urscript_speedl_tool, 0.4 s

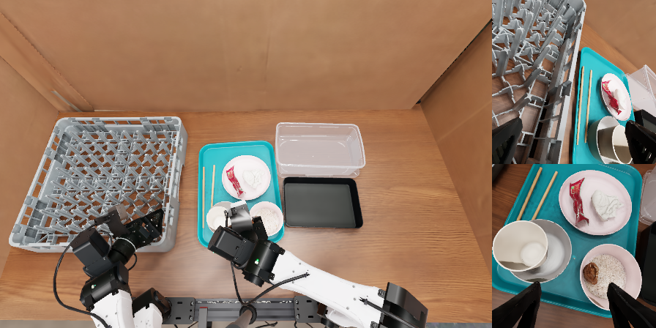R -14 744 173, -10 78 62, 94 -12 31, 56. L -293 733 191, 24 51 83, 81 -58 12, 94. Camera 905, -1 90 45, 100 1 0

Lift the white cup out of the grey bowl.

speedl(in_tool([0.019, -0.190, 0.096, 0.03, -0.63, -0.13]), a=5) # right
rq_move(134) # right
speedl(in_tool([0.018, -0.012, -0.001, -0.18, -0.45, -0.61]), a=5) # left
rq_move(0) # left
